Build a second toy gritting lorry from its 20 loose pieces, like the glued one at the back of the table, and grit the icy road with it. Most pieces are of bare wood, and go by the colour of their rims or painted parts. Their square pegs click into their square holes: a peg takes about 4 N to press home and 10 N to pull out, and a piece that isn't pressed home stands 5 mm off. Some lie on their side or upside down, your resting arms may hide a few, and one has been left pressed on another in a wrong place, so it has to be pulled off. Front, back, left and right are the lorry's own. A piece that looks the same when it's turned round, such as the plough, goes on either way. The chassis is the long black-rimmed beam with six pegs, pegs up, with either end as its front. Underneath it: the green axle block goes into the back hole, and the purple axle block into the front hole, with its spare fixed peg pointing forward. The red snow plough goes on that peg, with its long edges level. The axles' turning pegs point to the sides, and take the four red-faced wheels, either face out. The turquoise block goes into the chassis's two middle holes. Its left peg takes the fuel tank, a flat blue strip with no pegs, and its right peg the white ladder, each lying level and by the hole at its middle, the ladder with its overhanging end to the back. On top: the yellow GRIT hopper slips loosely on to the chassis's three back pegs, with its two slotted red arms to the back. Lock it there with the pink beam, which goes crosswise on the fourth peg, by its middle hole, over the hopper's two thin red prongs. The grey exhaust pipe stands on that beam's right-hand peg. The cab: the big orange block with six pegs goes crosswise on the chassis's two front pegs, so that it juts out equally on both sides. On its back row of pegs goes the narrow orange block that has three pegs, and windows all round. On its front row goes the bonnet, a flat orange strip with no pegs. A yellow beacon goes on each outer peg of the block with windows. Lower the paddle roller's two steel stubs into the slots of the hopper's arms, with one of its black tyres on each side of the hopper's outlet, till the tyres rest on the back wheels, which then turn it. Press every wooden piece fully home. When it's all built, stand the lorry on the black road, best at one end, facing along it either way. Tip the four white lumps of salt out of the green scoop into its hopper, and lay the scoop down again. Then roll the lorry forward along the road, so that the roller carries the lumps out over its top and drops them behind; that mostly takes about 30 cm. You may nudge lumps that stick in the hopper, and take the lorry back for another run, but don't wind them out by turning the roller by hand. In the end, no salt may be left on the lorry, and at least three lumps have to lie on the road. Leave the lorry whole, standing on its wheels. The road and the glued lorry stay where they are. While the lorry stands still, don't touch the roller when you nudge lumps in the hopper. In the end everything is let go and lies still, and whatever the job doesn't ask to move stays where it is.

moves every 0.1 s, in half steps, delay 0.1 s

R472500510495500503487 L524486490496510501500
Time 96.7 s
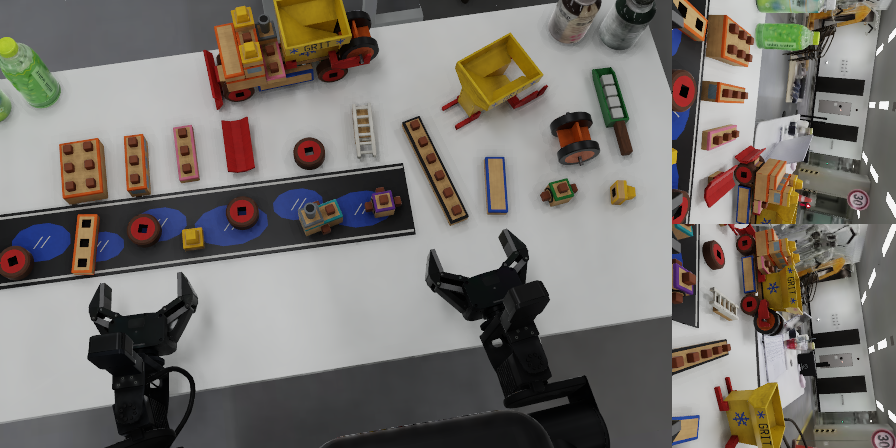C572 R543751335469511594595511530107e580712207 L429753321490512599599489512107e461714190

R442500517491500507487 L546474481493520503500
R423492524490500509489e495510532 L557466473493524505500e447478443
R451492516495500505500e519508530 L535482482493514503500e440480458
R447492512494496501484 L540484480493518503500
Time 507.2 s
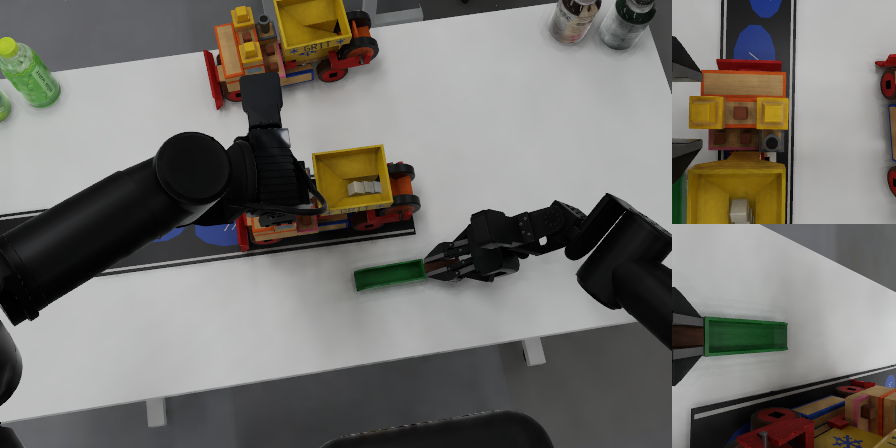C572 R535773324423563488483499599017e612695265 L479732336497598517599501515045e420653274

R504496501500500500509
R508492501
R526482504
R534474506
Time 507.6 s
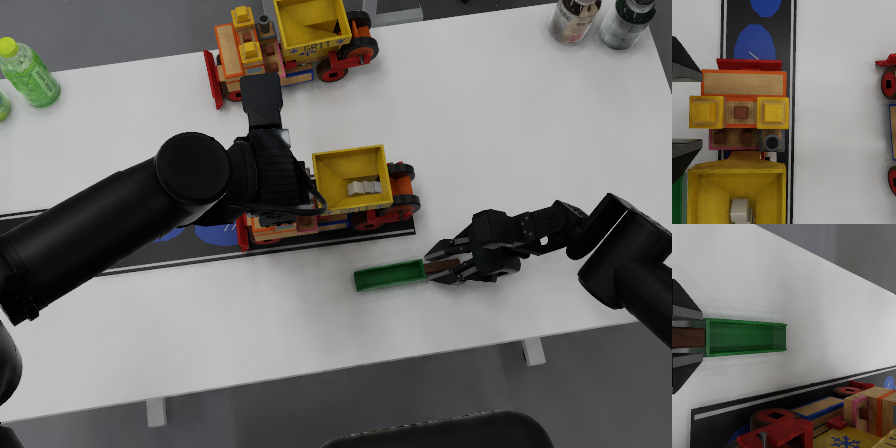C572 R536771324423563487483499598026e613694265 L479732336497598517599501515045e420653274

R535476508
R520486503
R516488503
R518488501
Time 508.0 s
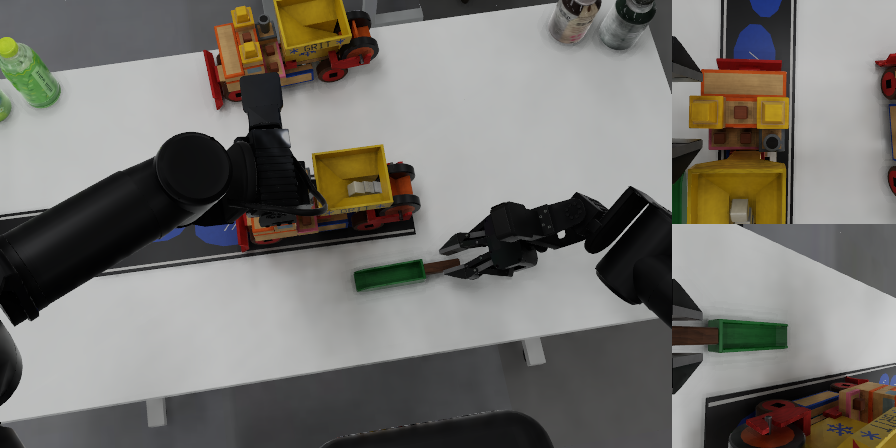C572 R540767325423563487483498598026e616692265 L479732336497598517599501515045e420653274

R520490503
R516490503
R514490502
R516490503 Le502490502
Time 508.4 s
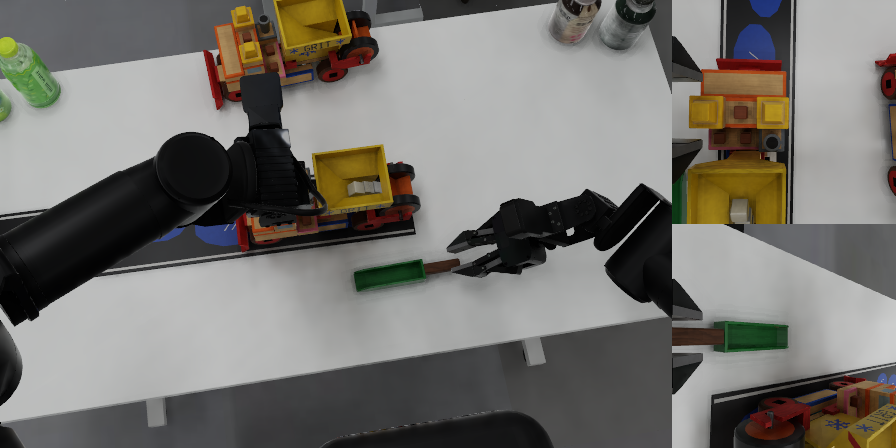C572 R543765325423563487483498598026e619690264 L479732336497598517599501515045e420652274

R516490501 Le502490502
R512492502
R508498501
R504500501
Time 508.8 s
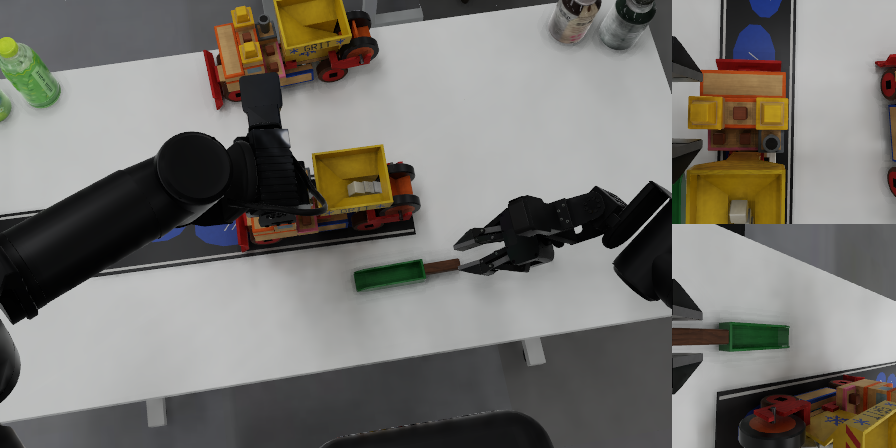C572 R545764326423563487483498598026e620689264 L479732336497598517599501515045e420652275

hold
hold
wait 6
L502518502
L501530504
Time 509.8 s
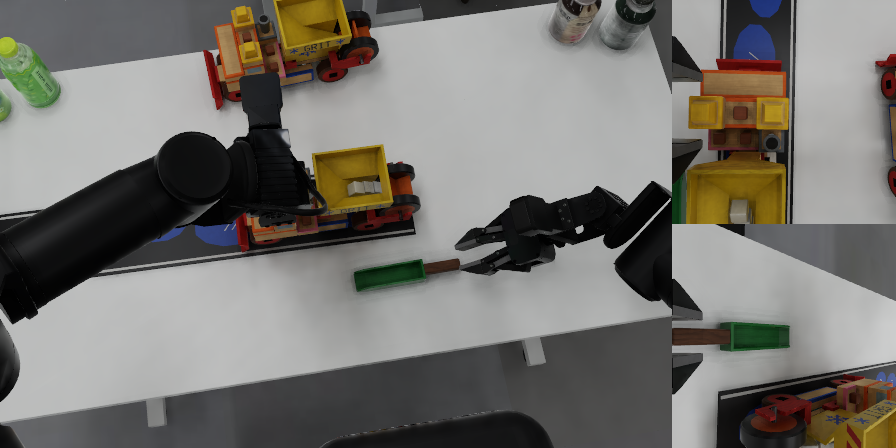C572 R546764326423563488483499599026e620689264 L480733337497598518599500515045e421652275

L497536504
L497530504498500500500
L498520502
L498516502
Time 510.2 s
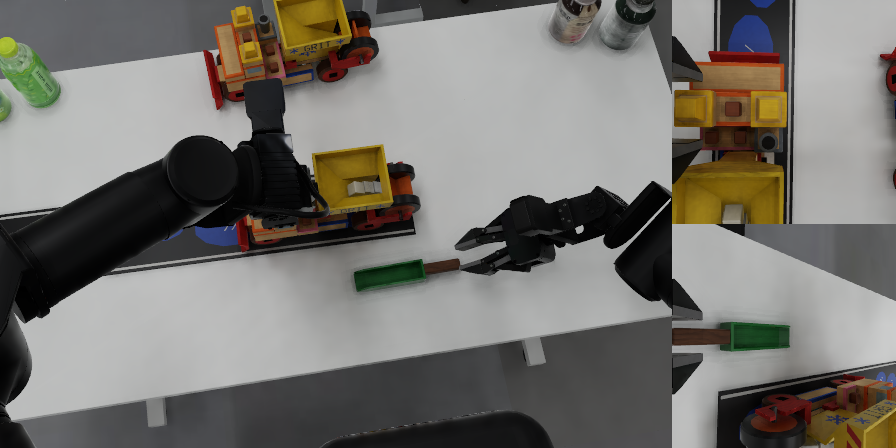C572 R546764326423563488483499599026e620689264 L480738337497598517599500515045e422654276

L498516502
L498518502
L496518501
L496516501
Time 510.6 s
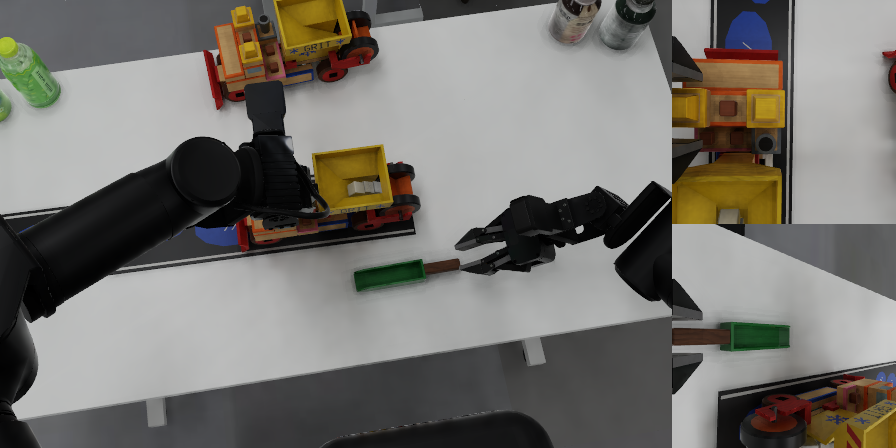C572 R546764326423563488483499599026e620689264 L480741338498598517599500515045e423655276

L498514500
L498512500
L498508500500500500495
L496504499500500500495
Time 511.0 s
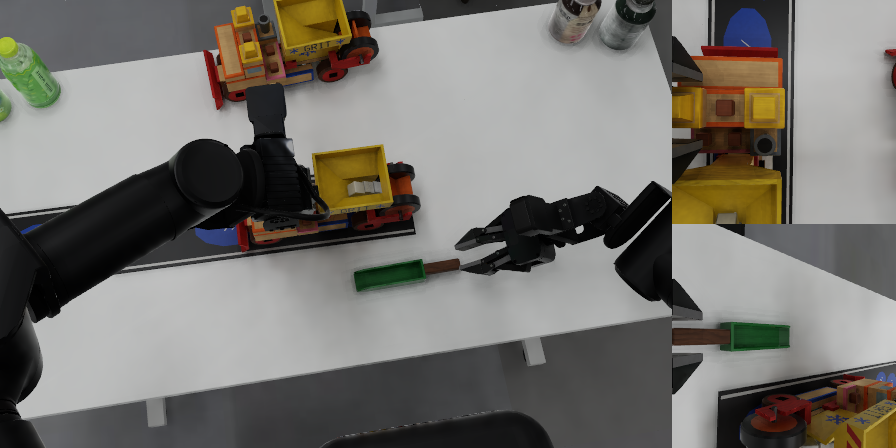C572 R546764326423563488483499599026e620689264 L480743338498598517599500515044e424656276

L496504499500500500492
L496504499500500500492
L496502499500500500492
L498502500500500500492
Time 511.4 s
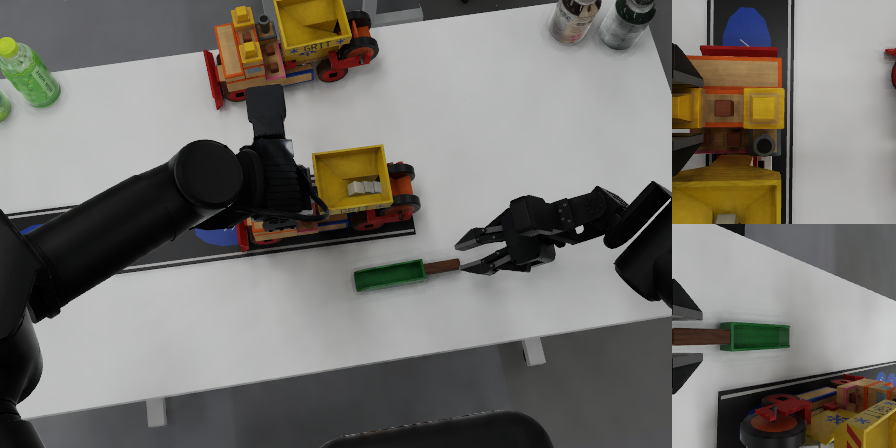C572 R546764326423563488483499599026e620689264 L480743338498598517599500515034e424656276

L500502500500500500492
L500500500500500500492
L500500500500500500495
L500500500500500500495
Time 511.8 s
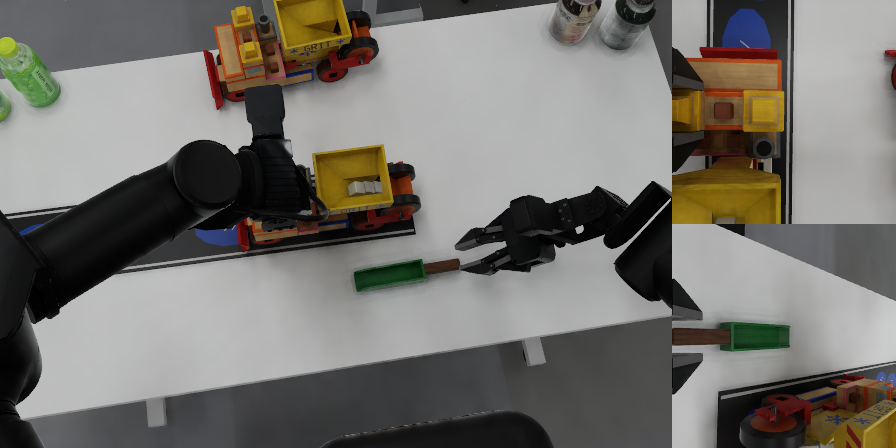C572 R546764326423563488483499599026e620689264 L479743338498598517599500515031e424656276

L500500500500500500506
hold
hold
hold
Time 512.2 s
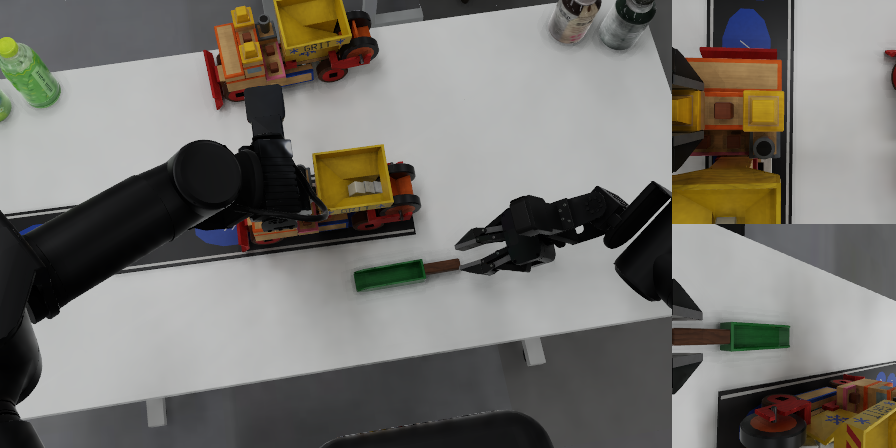C572 R546764326423563488483499599026e620689264 L479743338498598517599500515031e423656276

L496500499
L490500498
L484500497
L478500496
L472500495
L468500495
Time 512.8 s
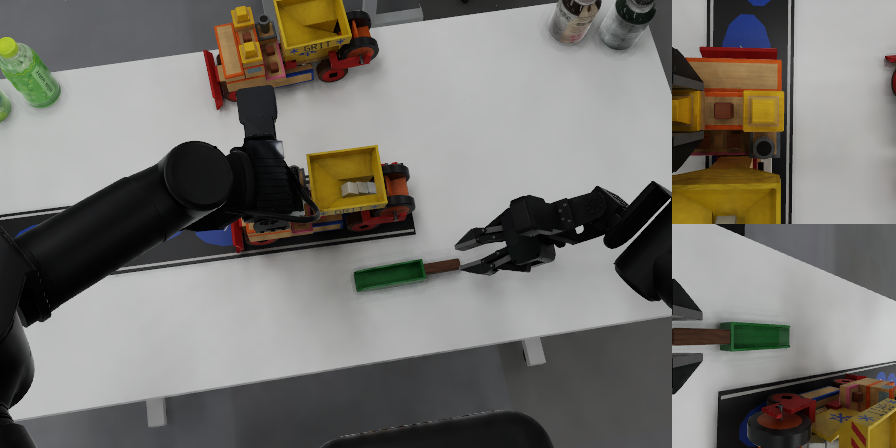C572 R546764326423563488483499599026e620689264 L476743338498598518599499515031e421655274

L464500496
L464500496
L464500494
L464500494
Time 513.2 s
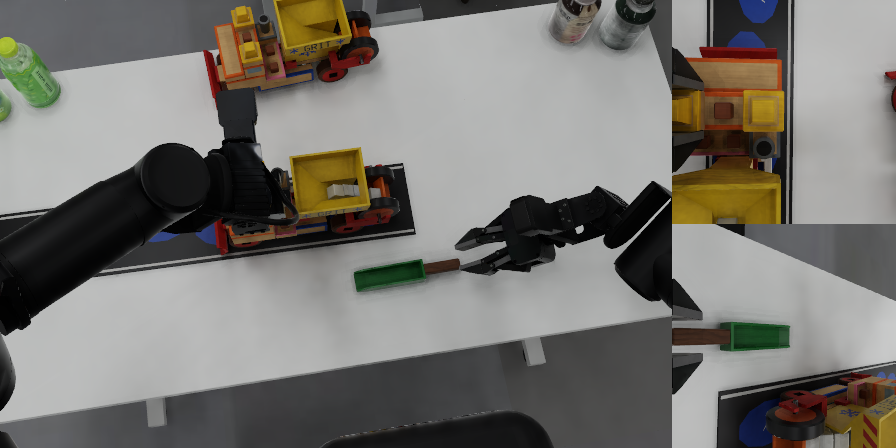C572 R546764326423563488483499599026e620689264 L470743337498598517599499514031e417655272

L464500494
L464500496
L466500496
L464500494
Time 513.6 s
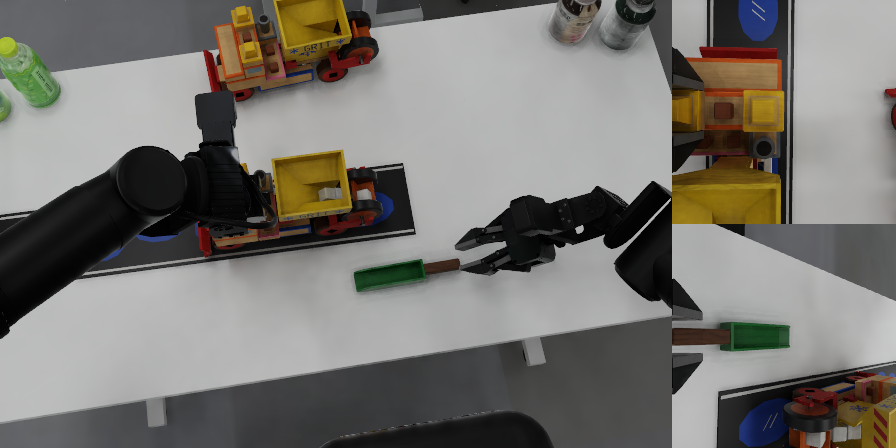C572 R546764326423563488483499599026e620689264 L463743336498598517599499514031e414654270

L464500494
L464500494e484506485
L466500494e486506486
L466500494
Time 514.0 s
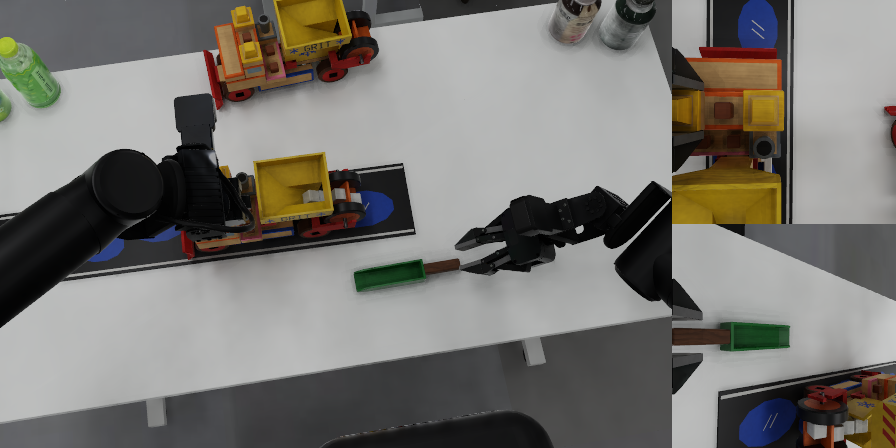C572 R546764326423563488483499599026e620689264 L457743335498598518599500514031e411654267

L466500496
L464500496
L464500496
L462500496
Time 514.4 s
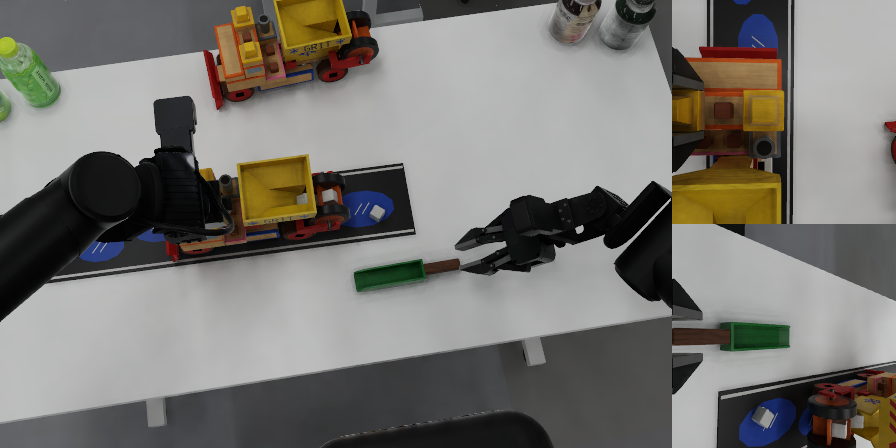C572 R546764326423563488483499599026e620689264 L452743334498598517599499514031e408653265

L462500496
L462500496
L462500496
L464500496
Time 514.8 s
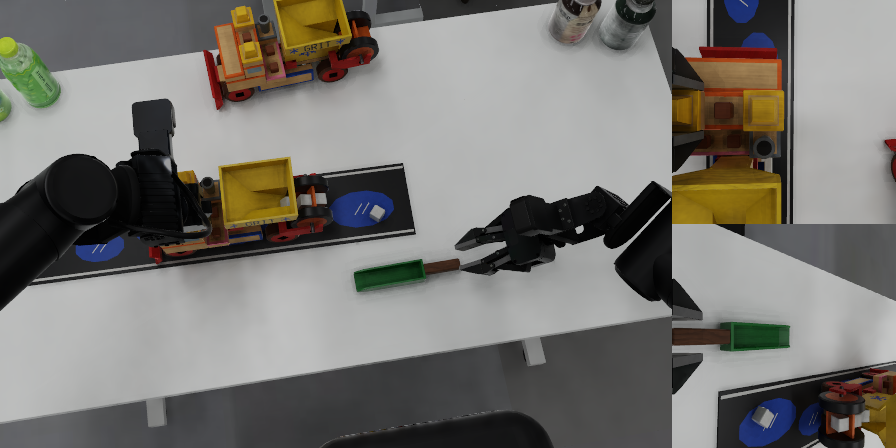C572 R546764326423563488483499599026e620689264 L444743333498598517599499514031e405652262

L462500496
L462500496
L462500496
L462500496
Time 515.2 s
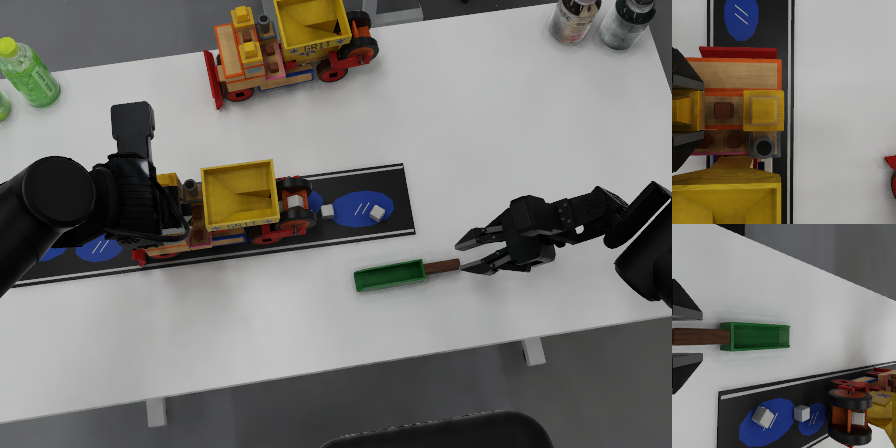C572 R546764326423563488483499599026e620689264 L439743332498598517599499514031e403652260

L462500496e490506486
L462500496e492506487
L464500494
L464500496
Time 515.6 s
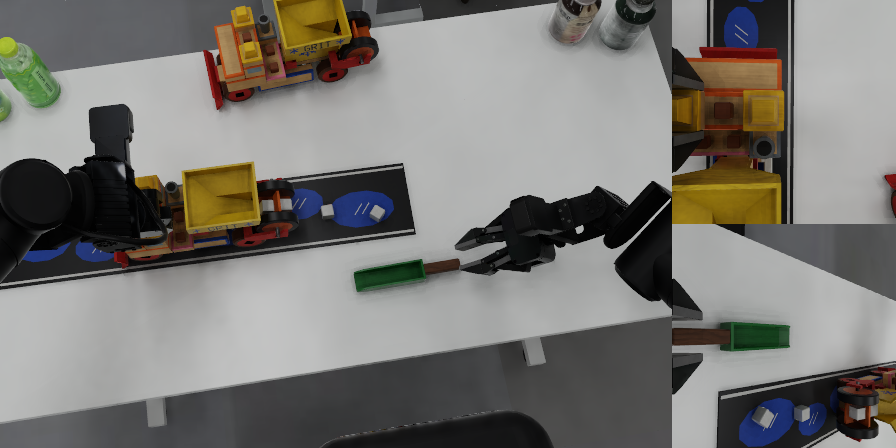C572 R546764326423563488483499599026e620689264 L431743331498598518599499514031e401652257

L464500496
L464500496
L463500494
L463500494
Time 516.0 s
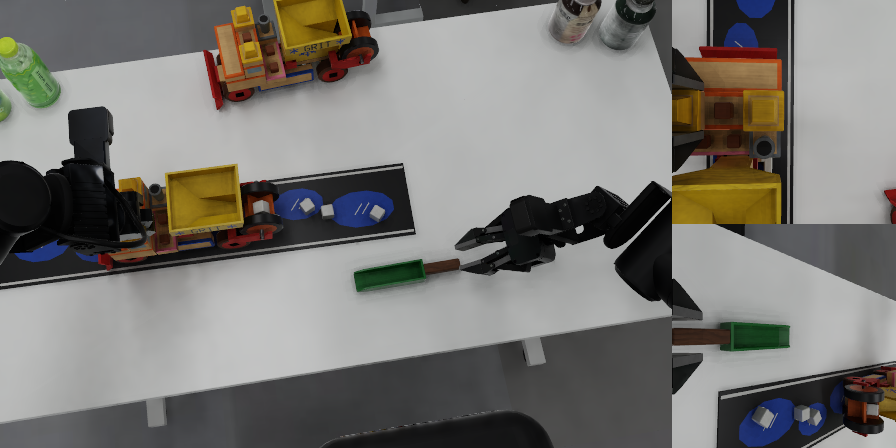C572 R546764326423563488483499599026e620689264 L425743330498598518599499514031e400651255

L462500496
L462500496
L463500494
L463500494
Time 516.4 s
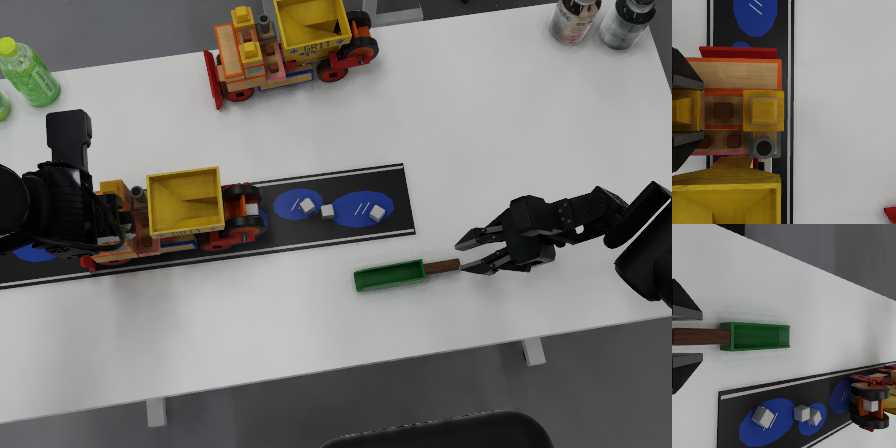C572 R546764326423563488483499599026e620689264 L419743329498598518599499514031e399651253

L463500494
L464500494
L464500494
L463500494
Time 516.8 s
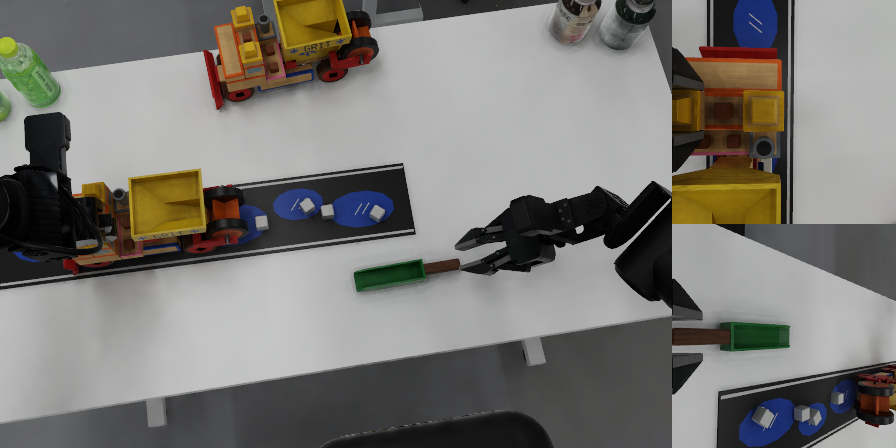C572 R546764326423563488483499599026e620689264 L413743328498598518599499514031e397650252

L463500494
L463500494
L463500494
L463500494e499508496
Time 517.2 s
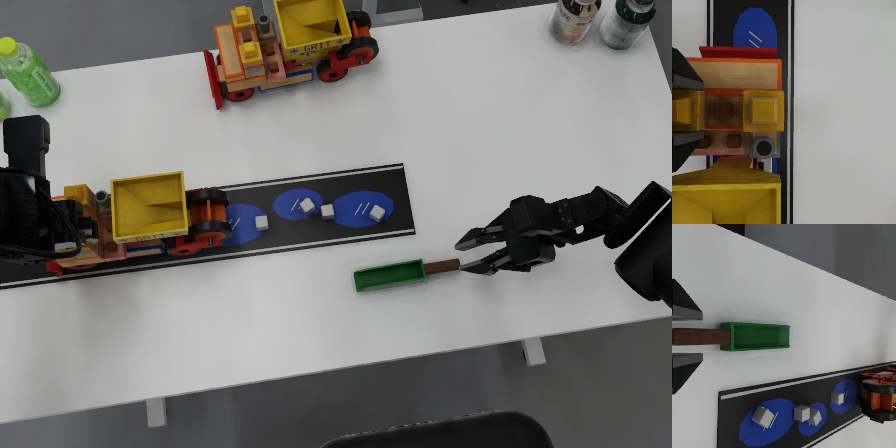C572 R546764326423563488483499599026e620689264 L406743327498598518599499514031e397650251

L466500494e499508496
L474500496
L478500496
L484500497
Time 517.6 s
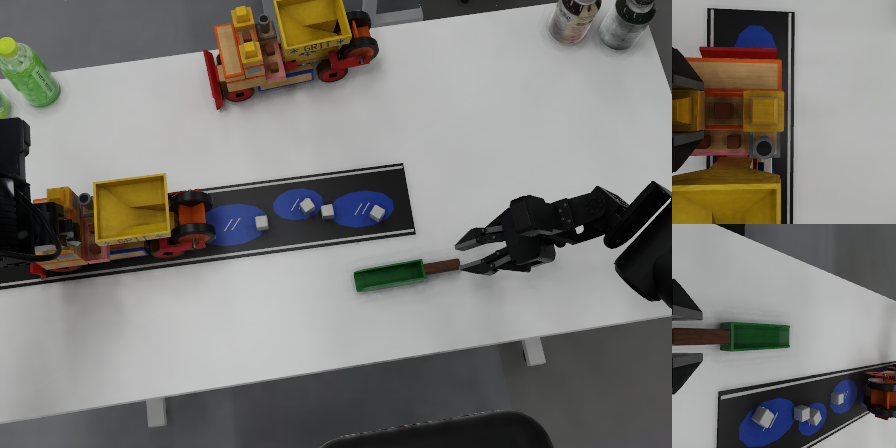C572 R546764326423563488483499599026e620689264 L401743327498598518599500514031e396650250

L486500498
L484500497
L480500497
L480500497
